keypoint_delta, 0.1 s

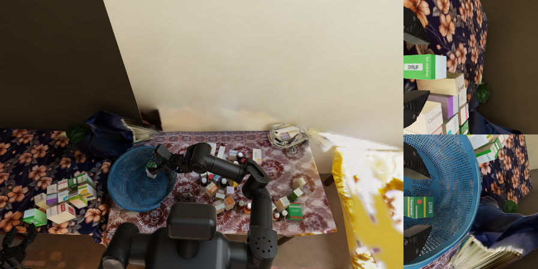R -247 1111 577, -70 65 30, 40 1 92, 73. L -827 1167 265, -24 38 90, 97 0 25, 73. Camera 1305, 1 82 57, 100 -1 0

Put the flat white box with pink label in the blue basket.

R504489501498500496501499505 L500500500504500501496500499
